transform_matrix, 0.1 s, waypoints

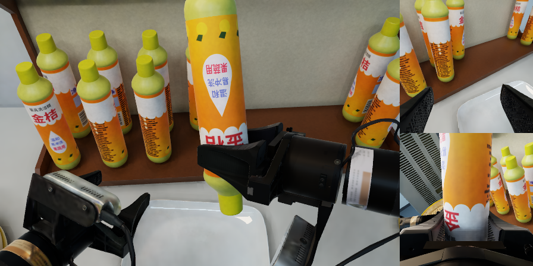R 263 13 270, 43 88 -19, 78 -47 -42, 45. L 286 150 158, 84 -46 -31, -48 -88 -1, 77. Camera 22 32 550, 69 0 -72, -1 -100 -1
right matrix: 0.458 0.779 0.428 0.263 -0.034 -0.466 0.884 0.013 0.888 -0.420 -0.187 0.270; gripper: 0.045
left matrix: 0.265 -0.481 0.836 0.286 -0.151 -0.877 -0.456 0.150 0.952 -0.005 -0.305 0.158; gripper: 0.077

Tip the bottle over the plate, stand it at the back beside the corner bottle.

right matrix: 0.693 0.541 0.476 0.286 -0.311 -0.371 0.875 0.014 0.650 -0.755 -0.089 0.289; gripper: 0.000
left matrix: 0.263 -0.480 0.837 0.286 -0.149 -0.877 -0.457 0.150 0.953 -0.004 -0.302 0.159; gripper: 0.078
